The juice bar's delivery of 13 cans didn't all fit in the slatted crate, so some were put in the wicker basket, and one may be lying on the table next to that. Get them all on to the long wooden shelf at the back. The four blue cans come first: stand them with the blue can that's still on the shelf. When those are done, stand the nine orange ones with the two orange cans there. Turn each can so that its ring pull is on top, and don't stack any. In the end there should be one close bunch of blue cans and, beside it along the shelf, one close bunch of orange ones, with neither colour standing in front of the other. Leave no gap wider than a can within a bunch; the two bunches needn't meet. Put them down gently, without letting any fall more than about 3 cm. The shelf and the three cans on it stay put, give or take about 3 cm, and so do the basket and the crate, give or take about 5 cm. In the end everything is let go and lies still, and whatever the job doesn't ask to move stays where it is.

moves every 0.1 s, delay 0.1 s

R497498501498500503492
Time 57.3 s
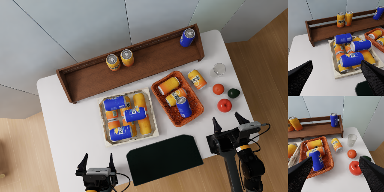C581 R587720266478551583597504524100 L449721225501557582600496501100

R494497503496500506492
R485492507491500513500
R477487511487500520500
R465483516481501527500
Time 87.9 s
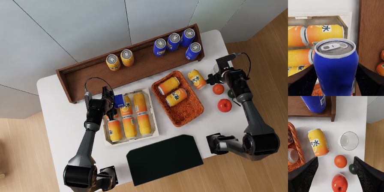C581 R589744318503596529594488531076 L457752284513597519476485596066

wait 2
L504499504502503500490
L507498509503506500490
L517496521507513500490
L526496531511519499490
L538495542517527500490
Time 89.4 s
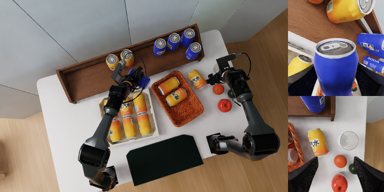C581 R590744318503596529594488531076 L495745320536580548555440559066

L559477542534527509490
L558476539536526510490
L558476538537524511490
L556476536539522512490
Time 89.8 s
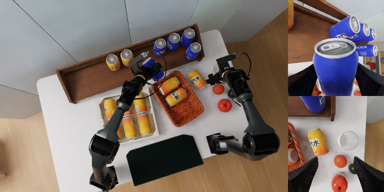C581 R590744318503596529594488531076 L514741332546567559575435515066

L555477535540519513490
L552480533541516515490
L549483533542513516490
L544491533544509518490
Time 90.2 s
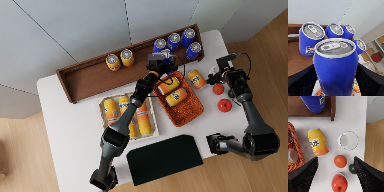C581 R590744318503596529594488531076 L534740342552549570583453471066

L540496533546505519490
L530506530543499516490
L520514527540495514490
L508514519527493507490
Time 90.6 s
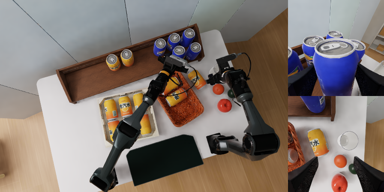C581 R590744318503596529594488531076 L547748351550528582586489451066

L500510513517494502490
L495498509511496499490
L493492507508496497490
L493491506506497497490
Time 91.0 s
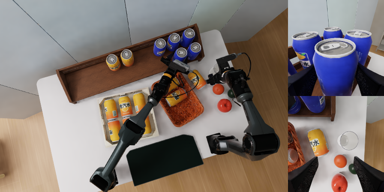C581 R590744318503596529594488531076 L548754353548520585587498452066

L494491505504497498490
L494491505504498498490
L494491505504498498490
L494491505503497497490
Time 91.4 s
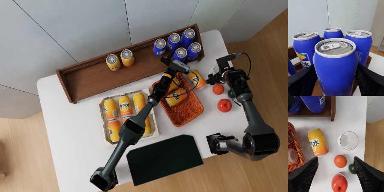C581 R590744318503596528594488531076 L548754353548519586588498452066

L494491505503497498490
L494491504503498499490
L495492503503498499490
L496493503502499498490
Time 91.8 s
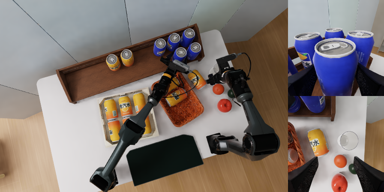C581 R590744318503596528594488531076 L547754354546518587588498453066

L498494501
L500496500
L501498499
L501498499
